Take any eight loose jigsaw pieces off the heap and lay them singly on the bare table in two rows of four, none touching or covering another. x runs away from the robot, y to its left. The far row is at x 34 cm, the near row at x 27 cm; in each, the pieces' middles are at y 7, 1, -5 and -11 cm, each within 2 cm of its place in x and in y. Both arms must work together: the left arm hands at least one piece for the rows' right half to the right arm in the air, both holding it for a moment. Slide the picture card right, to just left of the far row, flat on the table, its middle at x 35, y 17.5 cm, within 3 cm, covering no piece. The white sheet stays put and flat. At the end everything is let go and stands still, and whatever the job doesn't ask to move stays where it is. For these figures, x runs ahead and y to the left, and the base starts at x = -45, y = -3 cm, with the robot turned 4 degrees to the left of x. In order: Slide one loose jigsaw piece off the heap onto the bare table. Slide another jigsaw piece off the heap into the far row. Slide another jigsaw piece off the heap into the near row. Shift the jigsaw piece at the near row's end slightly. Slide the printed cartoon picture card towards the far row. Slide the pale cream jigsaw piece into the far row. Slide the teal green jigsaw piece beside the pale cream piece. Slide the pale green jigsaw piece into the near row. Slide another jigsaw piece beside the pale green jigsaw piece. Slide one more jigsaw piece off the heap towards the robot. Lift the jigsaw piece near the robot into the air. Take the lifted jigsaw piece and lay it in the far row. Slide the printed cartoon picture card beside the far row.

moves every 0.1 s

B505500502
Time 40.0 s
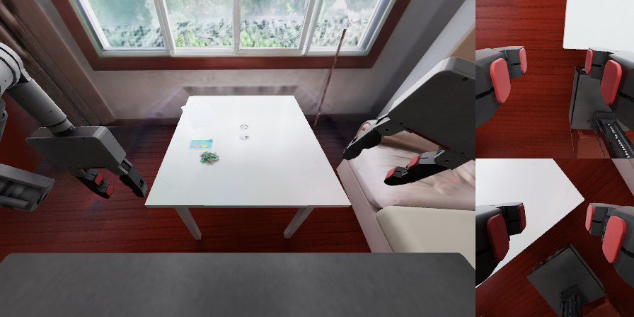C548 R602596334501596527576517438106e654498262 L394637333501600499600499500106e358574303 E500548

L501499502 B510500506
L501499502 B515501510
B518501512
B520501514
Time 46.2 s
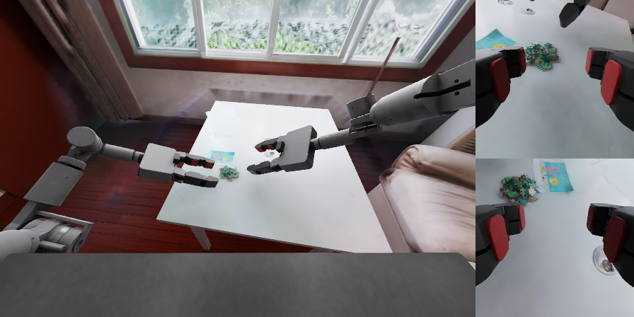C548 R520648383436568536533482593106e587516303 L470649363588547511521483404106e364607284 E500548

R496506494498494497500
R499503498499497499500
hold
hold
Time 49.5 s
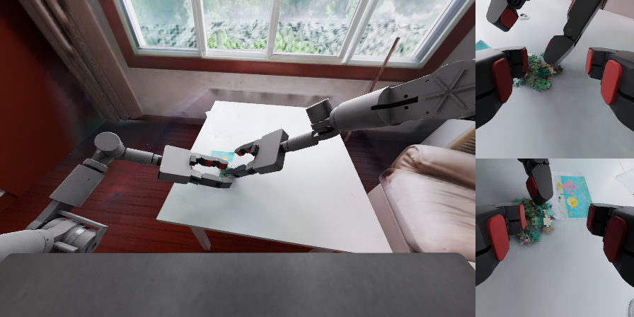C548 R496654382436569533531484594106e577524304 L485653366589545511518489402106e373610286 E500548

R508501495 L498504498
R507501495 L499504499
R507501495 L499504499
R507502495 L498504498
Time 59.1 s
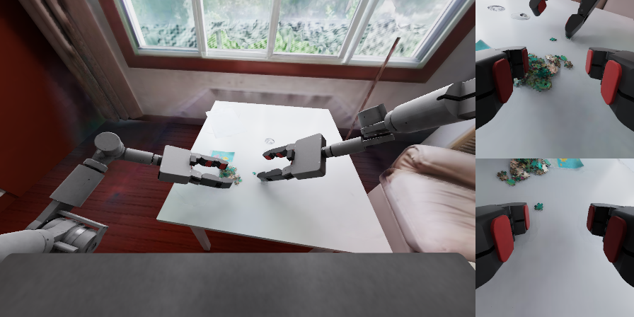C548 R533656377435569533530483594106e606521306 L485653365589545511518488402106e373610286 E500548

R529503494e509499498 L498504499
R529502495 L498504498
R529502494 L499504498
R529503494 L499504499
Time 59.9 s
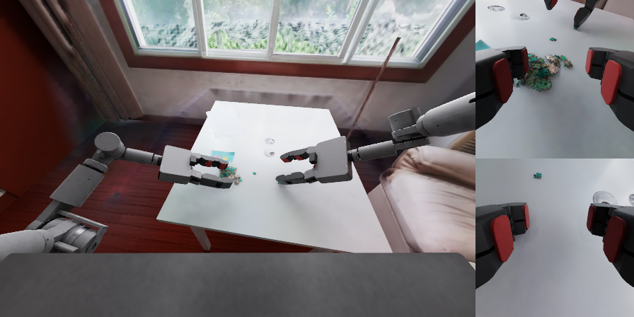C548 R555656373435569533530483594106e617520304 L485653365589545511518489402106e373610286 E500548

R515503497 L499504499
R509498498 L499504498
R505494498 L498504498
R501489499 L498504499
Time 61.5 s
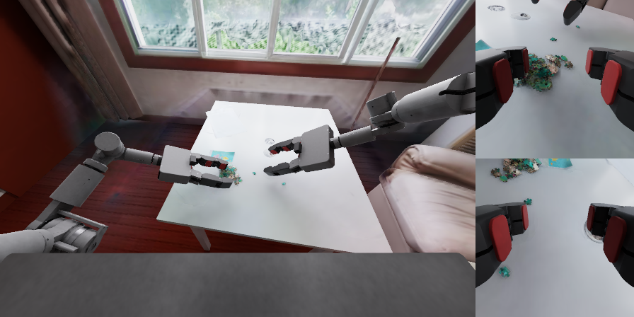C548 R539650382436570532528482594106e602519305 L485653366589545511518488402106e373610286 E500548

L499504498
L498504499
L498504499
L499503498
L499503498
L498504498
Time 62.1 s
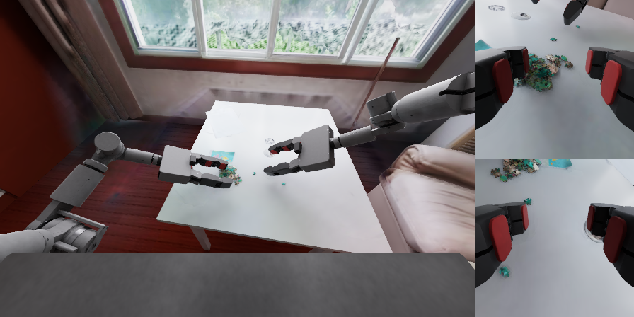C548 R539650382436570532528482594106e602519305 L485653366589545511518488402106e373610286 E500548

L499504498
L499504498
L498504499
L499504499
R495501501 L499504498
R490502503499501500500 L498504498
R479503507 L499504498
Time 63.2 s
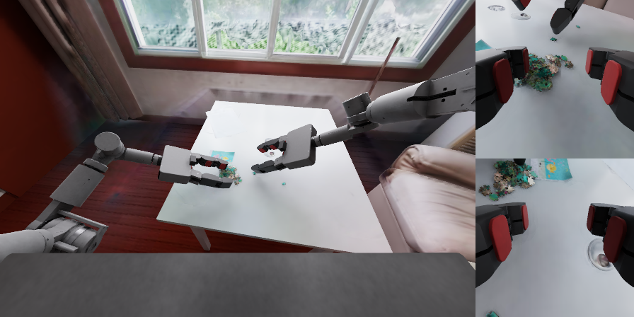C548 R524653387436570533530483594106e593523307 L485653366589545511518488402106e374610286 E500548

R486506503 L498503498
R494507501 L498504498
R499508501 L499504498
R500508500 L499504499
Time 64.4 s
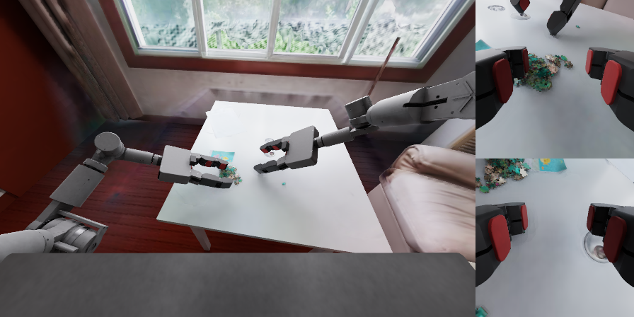C548 R530656390436569533531485594106e596528309 L485653365589545511518488402106e373610286 E500548

R527502503e508505502 L498504499
R527502503e508506501 L499504498
R527502503 L499504498
R527502503 L498504499
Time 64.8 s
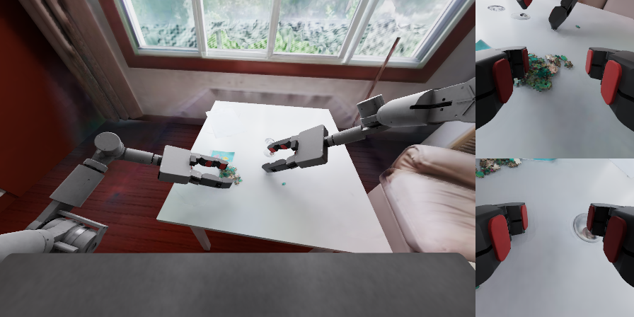C548 R541656392436569533531485594106e600530310 L485653365589545511518489402106e373610286 E500548

R527502503 L498504499
R522502502 L499504498
R516502501 L499504498
R509498500 L498504499
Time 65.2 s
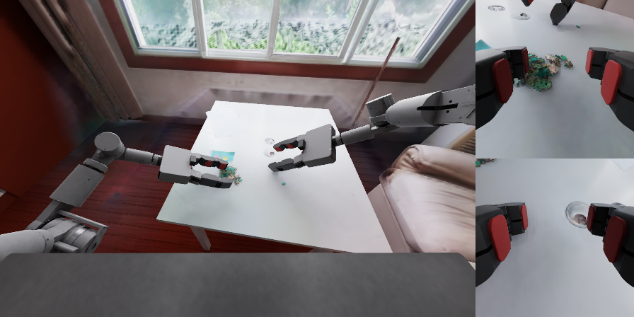C548 R548656393436569533531484594106e604531310 L485653365589545511518489402106e373610286 E500548

R504495499 L498504499
R500489500 L499503498
R497484501 L499504498
R492484500 L498504499
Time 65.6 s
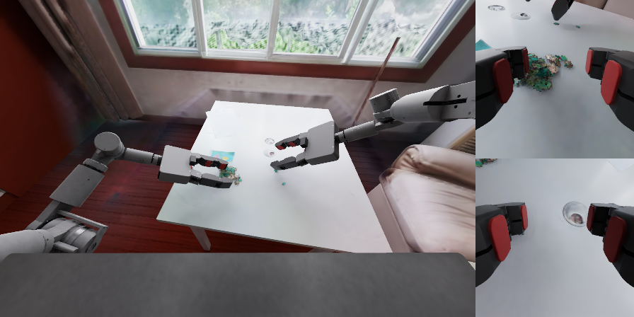C548 R549652393437570533530483594106e604528309 L485653366589545511518488402106e373610286 E500548

R487486499 L498504499
R482493492 L499504498
R478498486 L499504498
R469500478 L499504498
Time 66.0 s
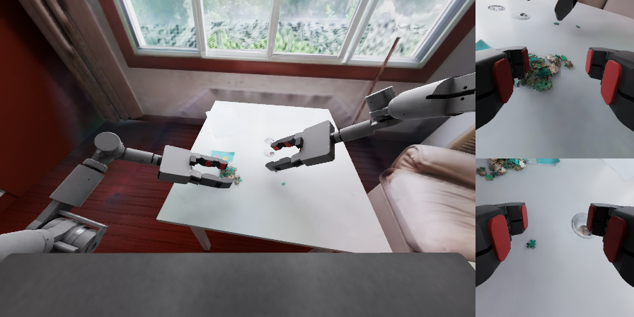C548 R541650388437570533531484594106e599522307 L485653366589545511518489402106e373610286 E500548

R462500473 L499504498
R464500474e476485491 L498504499
R468500478e477489492 L498504499
R479500486 L499504498
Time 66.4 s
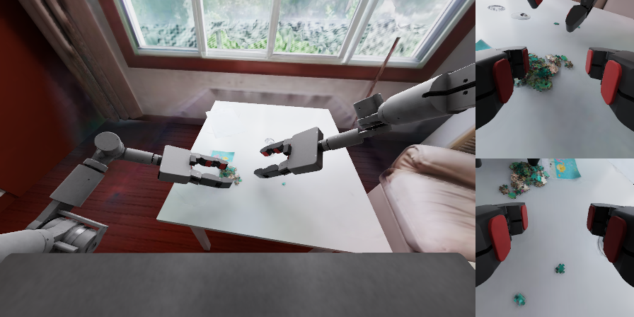C548 R527650378436570532530484594106e592516304 L485653366589545511518488402106e373610286 E500548

R487500491 L499504498
R494500496 L499504498
L499504499
L498504499
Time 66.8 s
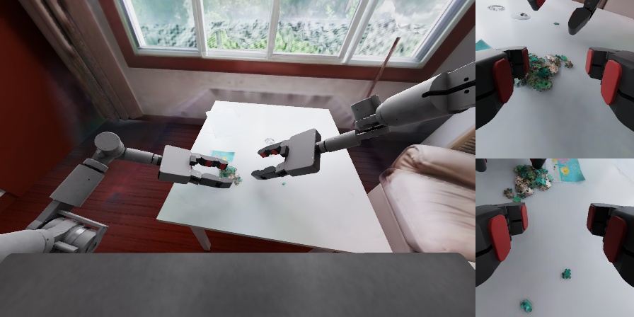C548 R525650376437570533530484594106e590515303 L485653366589545511518488402106e373610286 E500548

L498504498
L499504498
L499504498
L499504498
L499504499
L498503499
L498503498
L499504498
L499504498
L499504498
R495501500 L499504499
R490502500 L499504499
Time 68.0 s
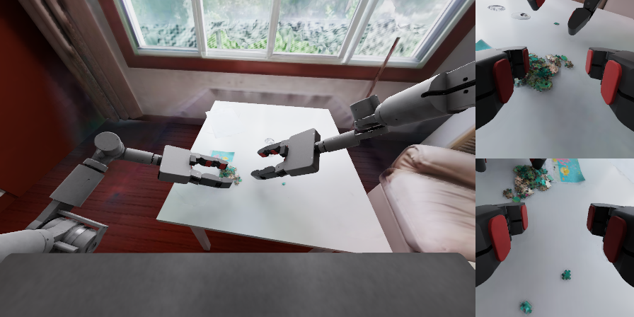C548 R524650376437570533530483594106e589515303 L485653366589545511518488402106e373610286 E500548

R476503500 L499504498
R466505500 L499504498
R462505500 L498504498
R462505499500499500500 L498504498
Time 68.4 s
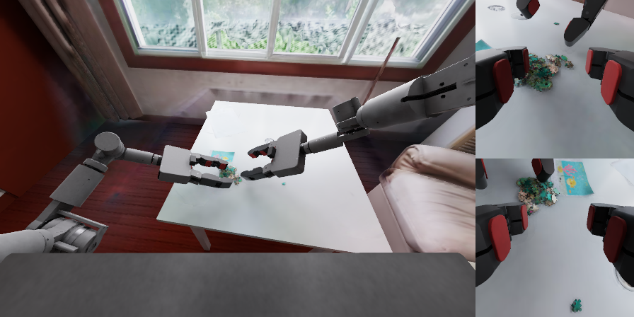C548 R510652377437570533530483594106e582517303 L485653366589545511518489402106e373610286 E500548

R473505499 L499503498
R483506499 L499503498
R492507500 L499504498
R498509500 L499504499
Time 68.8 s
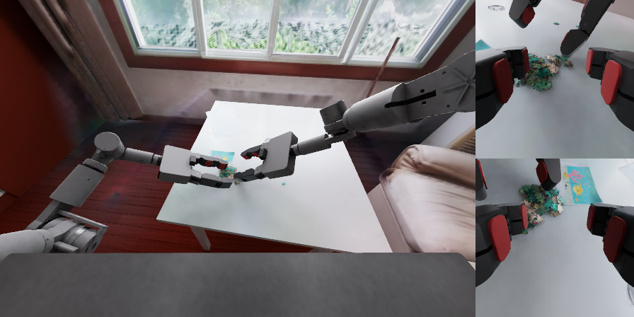C548 R504654376436570532529483594106e578519303 L485653366589545511518488402106e373610286 E500548

R500508500 L499504499
R500507500 L499504498
R503505500 L498504498
R506504500 L498504499
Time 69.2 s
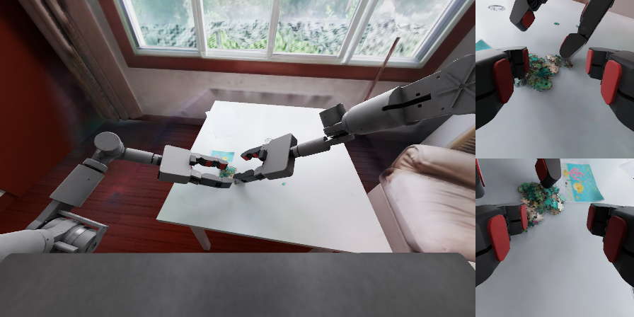C548 R503656376436569532530484594106e579521304 L485653366589545511518488402106e373610286 E500548

R513503500e515499504 L499504498
R520501500e518497504 L499504498
R527501499 L499503498
R529501498 L499504498
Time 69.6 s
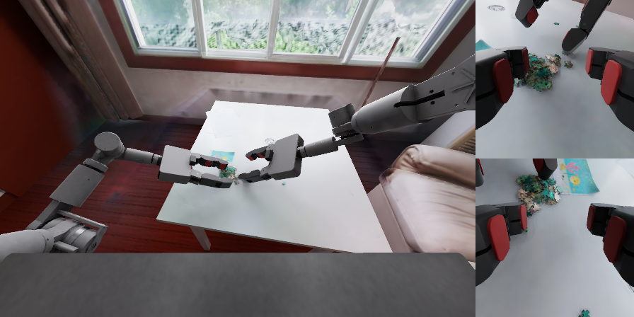C548 R511656376435569532530484594106e585521305 L485653366589545511518488402106e373610286 E500548

R530501499 L499504499
R531502499 L498504499
R531502499 L498504498
R531501498 L499504498
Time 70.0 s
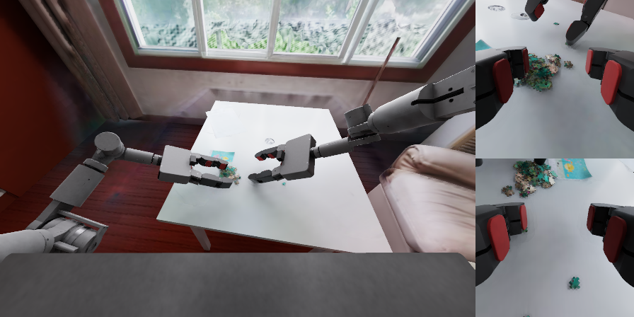C548 R523656376435569533531484594106e592520306 L485653365589545511518489402106e373610286 E500548

R531502498 L499504498
R531502499 L498504499
R531501499 L499504499
R531501498 L499504498
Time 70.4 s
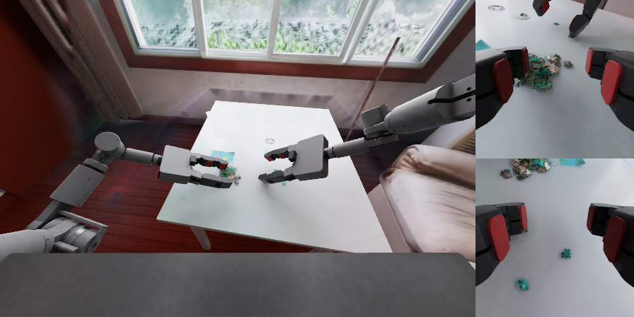C548 R534656375435569533531484594106e599520306 L485653366589545511518488402106e374610286 E500548

R529502498 L498504498
R526502498e508501500 L498504499
R518501499e503501500 L499503499
R510501500 L498504499
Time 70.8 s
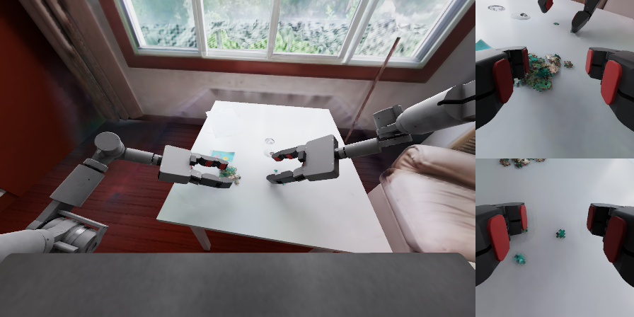C548 R543656375435569532531484594106e603520306 L485653366589545511518488402106e374610286 E500548

R505495500 L499504498
R503489499 L499504498
R505490498 L498504499
R508492498 L498504499
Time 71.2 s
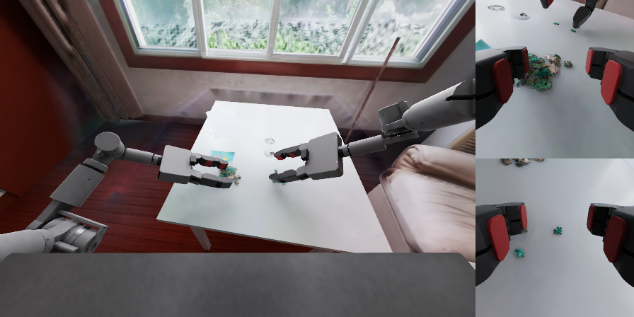C548 R546653374436570533529483594106e604518305 L485653365589545511518488402106e374610286 E500548

R517495495 L499504498
R526497493 L499504498
R523499495 L498504498
R516499496 L498504499
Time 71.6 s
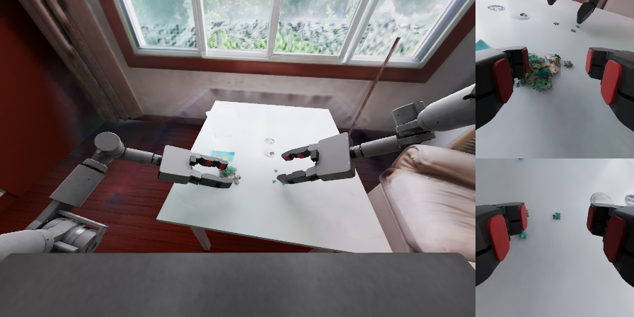C548 R555652372437570533530484594106e608517304 L485653365589545511518489402106e373610286 E500548

R507500498 L499504499
L499503498
L498504498
L499504498
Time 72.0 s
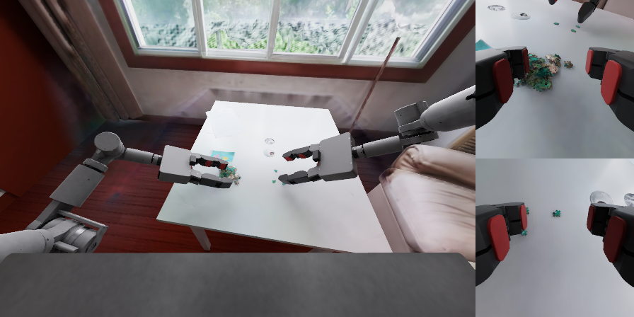C548 R556652372437570533530483594106e609517303 L485653366589545511518488402106e373610286 E500548

L499504499
L499504499
L499504498
L498504498
L498504499
L499503498
L499503498
L499504498
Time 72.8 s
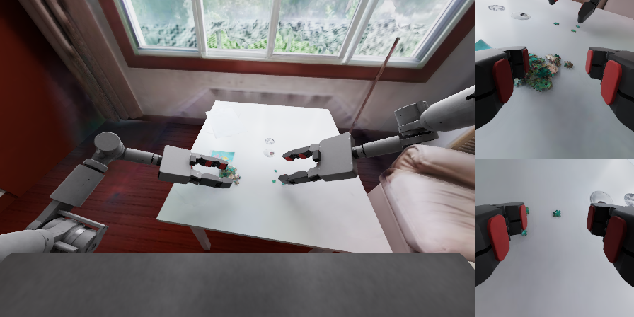C548 R556652372437570532530483594106e609517304 L485653366589545511518488402106e373610286 E500548

L499504499
R500503500500500499500 L499504499
R500506500 L499504498
R500507500 L498504498
R500508500499500499500 L498504498
R500508500 L499503498
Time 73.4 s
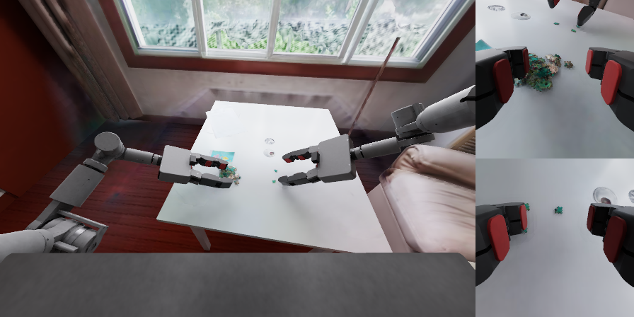C548 R556655372437571532529484594106e609518304 L485653366589545511518488402106e373610286 E500548

R500507500 L499503498
R503505499 L499504499
R506503498 L499504499
R509502498 L499504498
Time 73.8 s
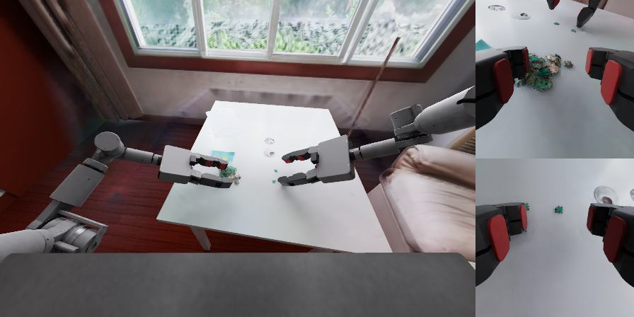C548 R556656372437571532530484594106e609520305 L485653366589545511518488402106e374610286 E500548

R511501498 L499504498
R510501498 L498504498
R509501498 L498504499
R505495499 L499504498
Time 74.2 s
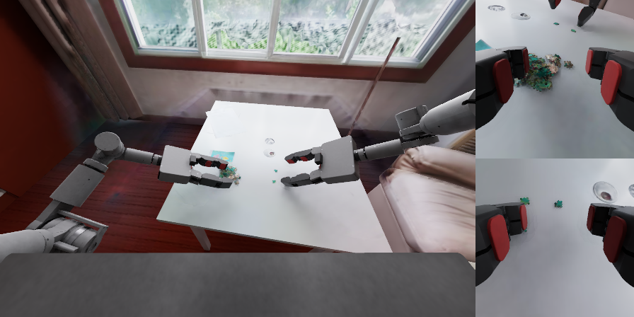C548 R560656371437571532530484594106e611519304 L485653366589545511518488402106e374610286 E500548

R502490499 L499503498
R498486501 L498504499
R493483502 L498504499
R485487502 L499504498
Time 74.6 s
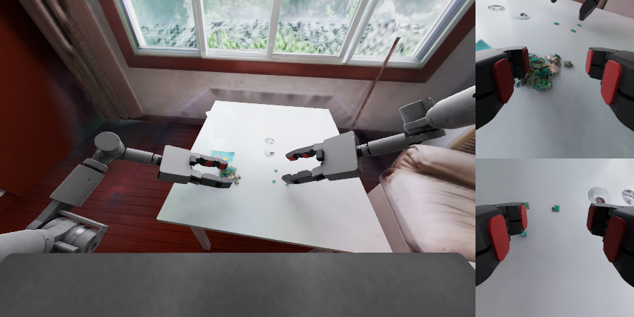C548 R559650371438571532529483594106e609515303 L485653366589545511518488402106e373610286 E500548

R479492501 L499504498
R468497501 L499504498
R459499501 L499504499
R449500500 L498504499
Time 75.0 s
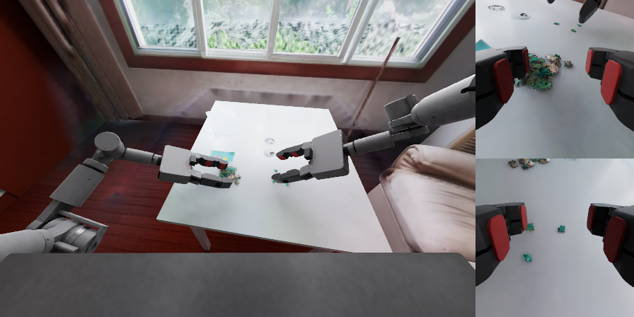C548 R545649371438572532529484594106e601513302 L485653366589545511518488402106e374610286 E500548

R443500500e458499498 L498503498
R449500501e461501497 L499504498
R458500501 L499504498
R473501500 L499504499
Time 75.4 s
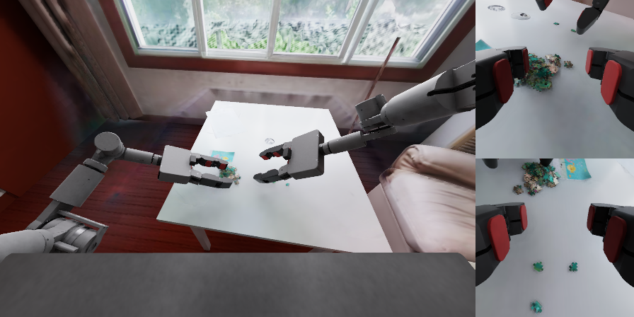C548 R526649371437571531529484594106e588513301 L485653365589545511518488402106e373610286 E500548

R483501500 L499504499
R493500500 L499504498
L498504498
L498504499
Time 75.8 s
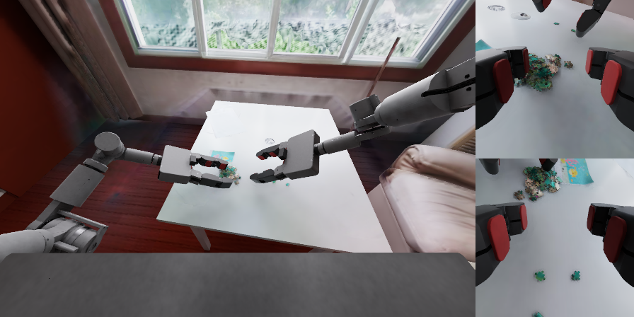C548 R523649371438571531529484594106e585513300 L485653366589545511518489402106e374610286 E500548

L499504498
L499504498
L499504498
L498503499
L498504499
L499504498
L499504498
L499504498
L499504499
L498504499
R495501503 L498504498
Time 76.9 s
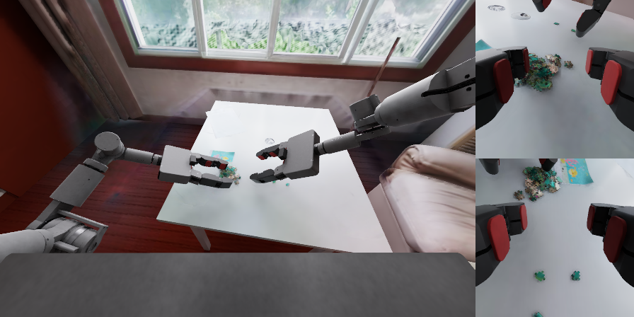C548 R522649372438571532529484594106e585513300 L485653366589545511518488402106e374610286 E500548

R491501504 L499504498
R480502508 L499503499
R471503512500500501500 L499503498
R466504514 L499504498
